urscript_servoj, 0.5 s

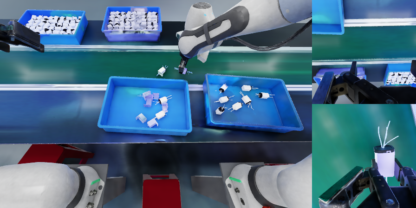R joints 2 35 18 -109 -13 141 -39, 583 -120 37, -3 3 -100, -92 39 4, 30. L joints 5 -62 6 -160 2 125 8, 344 399 387, 44 2 -90, -1 100 2, 88. Camera 35 52 655, 46 -2 -89, -1 -100 2
servoj([0.0430, 0.6052, 0.3187, -1.9097, -0.2291, 2.4676, -0.6805]) # right
rq_move(169) # right
servoj([0.0904, -1.0808, 0.0983, -2.7961, 0.0417, 2.1805, 0.1352]) # left
rq_move(1) # left

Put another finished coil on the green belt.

servoj([0.0823, 0.6527, 0.2787, -1.8583, -0.2656, 2.4790, -0.6707]) # right
rq_move(254) # right
